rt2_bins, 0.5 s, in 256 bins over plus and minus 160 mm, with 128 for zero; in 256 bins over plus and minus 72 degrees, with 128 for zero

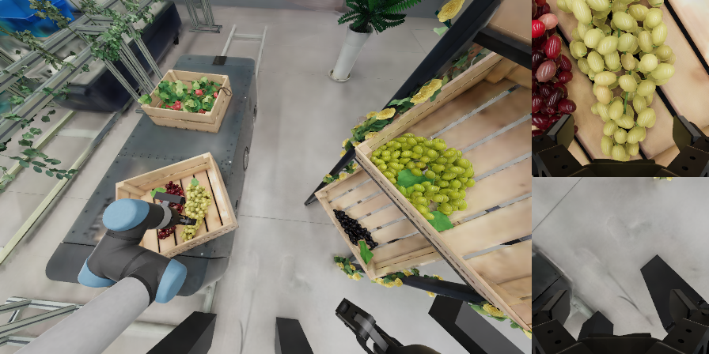R 332 -252 426, -2 2 -100, -68 -73 0, 85. L 528 279 122, 12 4 -99, -9 -99 -6, 85. Camera 449 -77 763, 43 4 -90, 10 -100 0

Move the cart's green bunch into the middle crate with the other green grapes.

0 128 128 128 128 128 128 0 129 127 124 128 128 128 0
